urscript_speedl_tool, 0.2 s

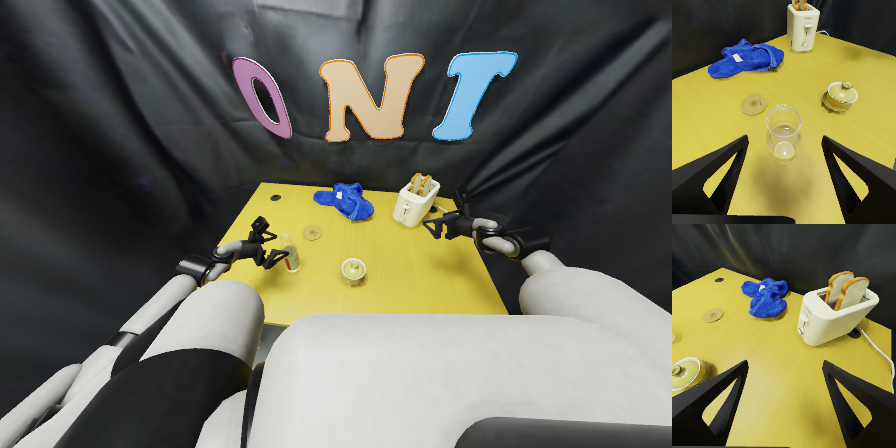R 345 451 462, -36 50 79, 91 0 41, 89. L -192 516 401, 69 50 53, 61 1 -80, 89. Base. Camera 681, 0 72 70, 100 0 0

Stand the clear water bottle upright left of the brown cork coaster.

speedl(in_tool([0.000, 0.000, 0.000, 0.00, 0.00, 0.00]), a=5) # right
rq_move(2) # right
speedl(in_tool([0.002, 0.010, 0.061, -0.03, 0.00, -0.02]), a=5) # left
rq_move(2) # left
set_base([0.000, 0.000, 0.00])
